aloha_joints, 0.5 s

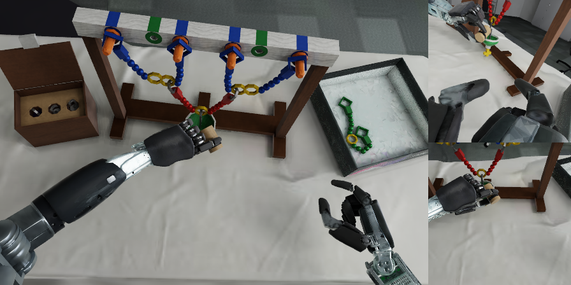R joints 8 -57 9 -118 -24 1 -15, 323 -263 147, 66 72 -21, 75 -61 25, 34, tips 9 14 127, 9 77 144, -2 35 87, -18 32 83, -36 29 82. L joints -66 23 -56 -59 -66 -9 38, 443 -43 112, 36 -87 -33, -17 -41 90, 29, tips -7 8 126, -5 68 144, 4 33 85, 21 31 80, 37 31 78. Camera 154 1 757, 40 -7 -91, -1 -100 7
[-1.143, 0.399, -0.984, -1.036, -1.147, -0.156, 0.666, 0.30, -0.007, 0.008, 0.126, -0.005, 0.068, 0.144, 0.004, 0.033, 0.085, 0.021, 0.031, 0.080, 0.037, 0.031, 0.078, 0.136, -1.001, 0.150, -2.066, -0.419, 0.020, -0.259, 0.35, 0.009, 0.014, 0.127, 0.009, 0.077, 0.144, -0.002, 0.035, 0.087, -0.018, 0.032, 0.083, -0.036, 0.029, 0.082]

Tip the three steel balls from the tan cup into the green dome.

[-1.113, 0.360, -0.896, -0.983, -1.063, -0.267, 0.661, 0.09, -0.007, 0.007, 0.126, -0.005, 0.068, 0.144, 0.004, 0.034, 0.085, 0.021, 0.031, 0.080, 0.037, 0.031, 0.078, 0.136, -1.001, 0.150, -2.066, -0.419, 0.020, -0.259, 0.41, 0.009, 0.015, 0.127, 0.009, 0.076, 0.144, -0.002, 0.035, 0.087, -0.018, 0.032, 0.083, -0.036, 0.029, 0.082]
